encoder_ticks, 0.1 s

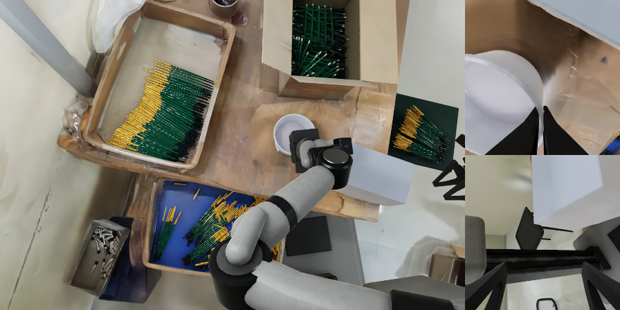R joints -10 89 -41 -121 58 32 -62, 213 -182 113, -26 85 -45, 48 -29 -83, 69. L joints -44 54 -77 -117 -8 53 -42, 359 152 62, 9 -1 -100, -100 3 -9, 4. Camera 242 398 940, 15 -8 -98, -14 -99 6
1934,3059,1579,667,2710,2407,1343,69,1544,2658,1177,719,1955,2650,1567,4

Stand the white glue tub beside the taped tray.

1934,3059,1579,667,2710,2407,1343,70,1534,2659,1175,715,1957,2657,1560,0
